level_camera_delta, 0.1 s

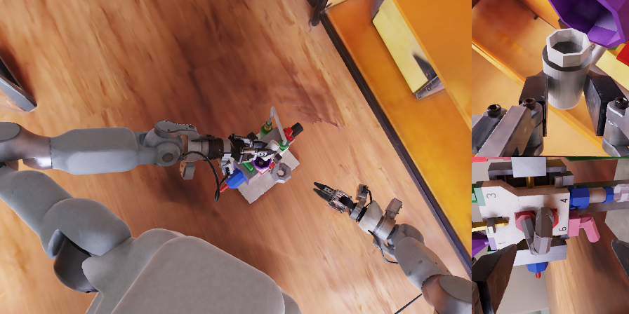R 245 1217 169, -82 17 55, 14 99 -10, 75. L 95 1054 250, 92 38 7, -31 62 72, 24. Camera 1427, 0 98 21, 100 0 0

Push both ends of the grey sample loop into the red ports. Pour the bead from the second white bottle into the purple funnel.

R500500500500500500501 L488479500486494499476
